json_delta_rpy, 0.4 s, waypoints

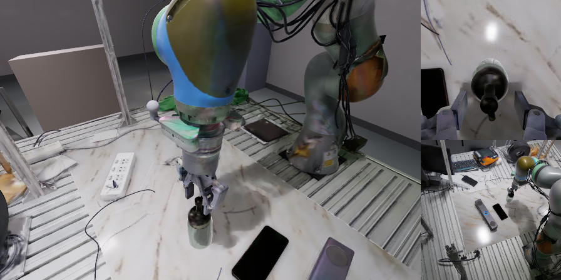R 558 27 153, 9 1 -100, 15 -99 0, 60. Camera 731 317 574, -47 -66 -58, -81 58 0

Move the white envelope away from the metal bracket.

{"arm": {"position": {"x": -0.8, "y": -0.8, "z": 17.8}, "rotation": {"roll": 0.0, "pitch": -0.1, "yaw": 0.0}, "grip": 0.72}}
